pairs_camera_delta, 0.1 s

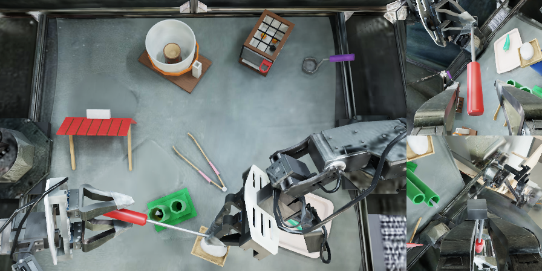R 13 158 502, -62 62 49, -14 53 -84, 5. L -124 124 513, 95 1 32, -20 80 57, 47. Camera 845, 2 -21 -98

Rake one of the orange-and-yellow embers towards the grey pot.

R: position x=+0 y=+0 z=+0 grip=-5 | L: position x=+3 y=+1 z=-7 rotation rx=-1.4 ry=+0.8 rz=-0.1 grip=+1
